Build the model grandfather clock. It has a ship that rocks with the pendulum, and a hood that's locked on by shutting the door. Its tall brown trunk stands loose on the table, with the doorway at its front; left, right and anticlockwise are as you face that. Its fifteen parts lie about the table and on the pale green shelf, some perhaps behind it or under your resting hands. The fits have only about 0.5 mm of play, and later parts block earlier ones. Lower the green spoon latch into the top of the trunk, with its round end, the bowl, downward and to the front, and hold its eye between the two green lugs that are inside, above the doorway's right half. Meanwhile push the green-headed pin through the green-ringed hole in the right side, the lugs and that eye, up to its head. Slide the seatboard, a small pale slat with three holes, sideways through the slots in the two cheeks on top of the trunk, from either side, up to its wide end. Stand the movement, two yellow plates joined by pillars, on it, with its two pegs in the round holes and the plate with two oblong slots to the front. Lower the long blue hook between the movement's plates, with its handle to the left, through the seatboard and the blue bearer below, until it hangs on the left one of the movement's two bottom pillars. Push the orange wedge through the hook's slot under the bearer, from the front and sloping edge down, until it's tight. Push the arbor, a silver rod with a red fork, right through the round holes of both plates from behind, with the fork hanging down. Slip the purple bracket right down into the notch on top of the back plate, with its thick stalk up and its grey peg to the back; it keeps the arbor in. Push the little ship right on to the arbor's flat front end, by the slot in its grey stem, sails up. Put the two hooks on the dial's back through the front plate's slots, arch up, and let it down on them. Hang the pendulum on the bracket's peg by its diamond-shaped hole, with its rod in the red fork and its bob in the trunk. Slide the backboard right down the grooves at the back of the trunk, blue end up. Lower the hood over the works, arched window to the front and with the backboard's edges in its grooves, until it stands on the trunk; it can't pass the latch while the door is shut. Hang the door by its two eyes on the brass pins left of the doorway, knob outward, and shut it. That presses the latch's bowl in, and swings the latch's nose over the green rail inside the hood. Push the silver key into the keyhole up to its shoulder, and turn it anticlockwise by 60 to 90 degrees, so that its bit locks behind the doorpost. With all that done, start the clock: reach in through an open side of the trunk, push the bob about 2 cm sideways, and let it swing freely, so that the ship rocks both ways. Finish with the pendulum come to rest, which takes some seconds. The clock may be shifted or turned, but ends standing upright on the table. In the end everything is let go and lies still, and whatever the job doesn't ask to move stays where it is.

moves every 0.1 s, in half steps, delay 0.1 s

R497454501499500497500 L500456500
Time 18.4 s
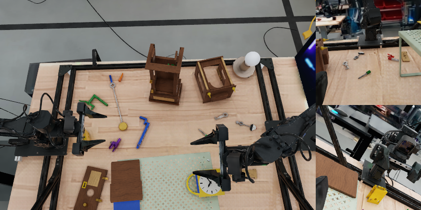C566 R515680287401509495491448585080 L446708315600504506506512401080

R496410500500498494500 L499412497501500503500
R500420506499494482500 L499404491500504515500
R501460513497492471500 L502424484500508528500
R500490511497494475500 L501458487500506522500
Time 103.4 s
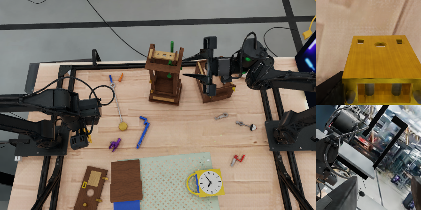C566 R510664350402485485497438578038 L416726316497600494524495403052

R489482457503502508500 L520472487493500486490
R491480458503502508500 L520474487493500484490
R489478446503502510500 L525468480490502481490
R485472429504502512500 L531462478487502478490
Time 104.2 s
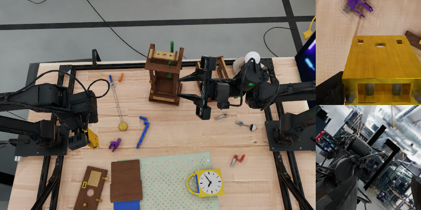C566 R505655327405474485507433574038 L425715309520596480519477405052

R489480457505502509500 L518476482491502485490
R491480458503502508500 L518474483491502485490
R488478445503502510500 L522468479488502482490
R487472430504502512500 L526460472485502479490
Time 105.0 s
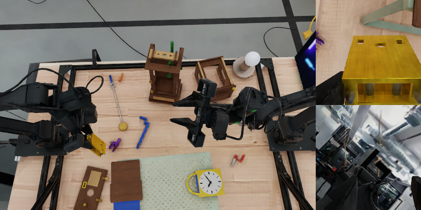C566 R501648307408464485516431570038 L433705302538586467511460409052

R492482456503502508500 L518474483491502485490
R492484456501502507500 L517474485491500485490
R490480444503502510500 L523468481490500483490
R491474427504500510500 L529460477487500480490
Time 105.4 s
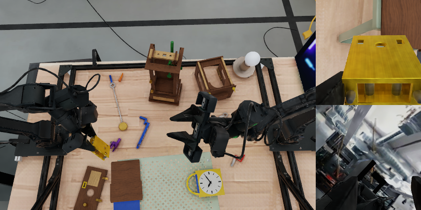C566 R499644294410458485522430568038 L438699298548578459505451413052

R493484454503500508500 L519474484490500487490
R496494483 L525466480485500483490
L535452473479500477490
L528460479484500481490
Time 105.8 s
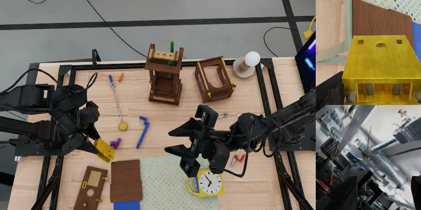C566 R498642288412455484524429567038 L444691293558566452499442419052

L525462480484500481490
L532450474481500477490
L525458480484500481490
L524456484485500483490
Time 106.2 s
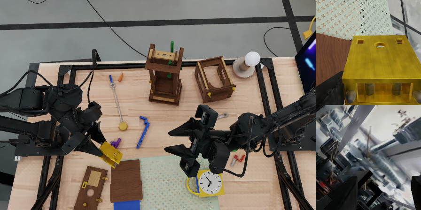C566 R498642288412455484524429567038 L449683289566552445491433426052

L529446482483500478490
L526450483484502481490
L527450487486502481490
L532442489485502479490
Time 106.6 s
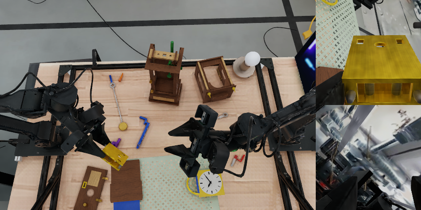C566 R498642288412455484524429567038 L454675286571538441482429432052

L531440489486502477490
L532442496487502478490
L537438500490500477490
L540434501490500477490
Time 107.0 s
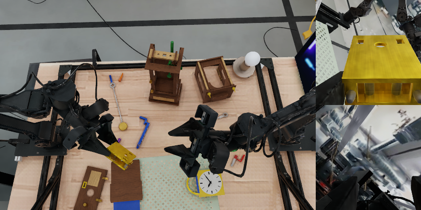C566 R498642288412455484524429567038 L462663285575520437470426440052

L543436506490498477490
L546440510493498475490
L541444510494498478490
L527460507495500485490
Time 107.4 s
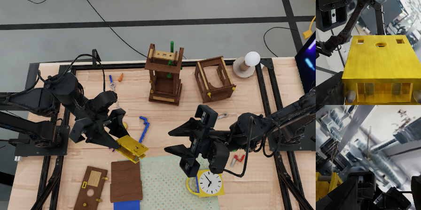C566 R498642288412455484524429567038 L471652286578505438459429443052

L521468506497500486490
L520470508497498486490
L519470508498498488490
L515476506497500490490
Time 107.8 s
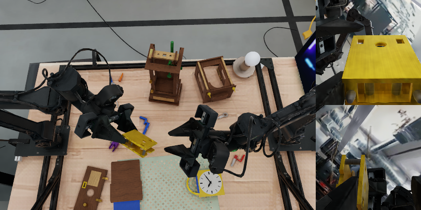C566 R498642288412455484524429567038 L475646288578497438454431444052

L511480505497500490490
L509486504499500493490
L509486504
L506486502500500496490
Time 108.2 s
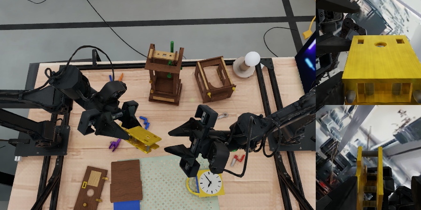C566 R498642288412455484524429567038 L477644289578493438451432445052

L506488502
L507490503500500496490
L506488500498500495490
L504492502
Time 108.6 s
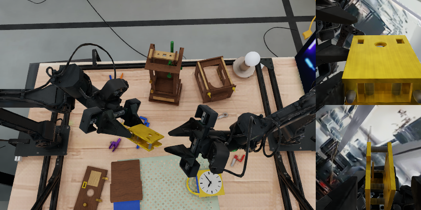C566 R498642288412455484524429567038 L479642289578491438449434445052

L502496501
hold
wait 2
R487492501
R474484500497500501500
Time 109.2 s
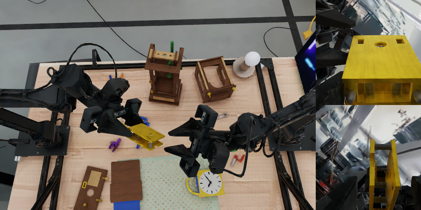C566 R497641288412455485525429567038 L479641289578490438449433446052

R474482500
R475484498
R472482500497500501500
R475484498
